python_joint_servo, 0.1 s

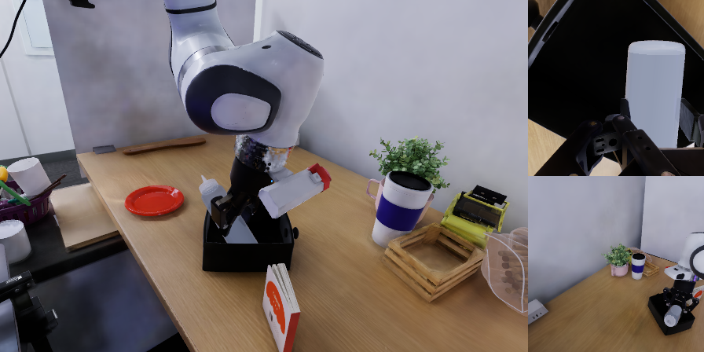R joints -11 32 15 -127 21 156 -114, 523 68 63, -4 27 -96, -100 -9 1, 48. Camera 246 -275 399, 63 63 -45, 74 -67 9
arm.servo_j([-0.198, 0.559, 0.256, -2.225, 0.375, 2.714, -1.994])
arm.gripper.move(0.048)

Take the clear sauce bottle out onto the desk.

arm.servo_j([-0.189, 0.579, 0.255, -2.204, 0.376, 2.729, -1.984])
arm.gripper.move(0.008)
